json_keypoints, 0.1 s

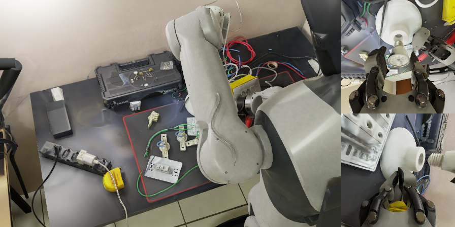R 400 60 24, 59 57 -57, 60 15 78, 0. L 442 97 117, -14 9 -99, -55 -83 0, 44. Camera -300 470 1119, 54 -18 -82, -32 -95 0
{"right": {"points": [329.0, -8.1, 92.3, 394.3, 58.5, 16.1, 406.4, 61.5, 31.8]}, "left": {"points": [458.1, 86.1, 235.3, 424.1, 69.7, 117.0, 459.5, 123.5, 116.8]}}

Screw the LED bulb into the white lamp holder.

{"right": {"points": [329.1, -8.1, 92.5, 394.4, 58.3, 16.1, 406.7, 61.4, 32.0]}, "left": {"points": [457.1, 83.6, 230.2, 435.3, 85.4, 111.8, 446.4, 102.0, 111.7]}}
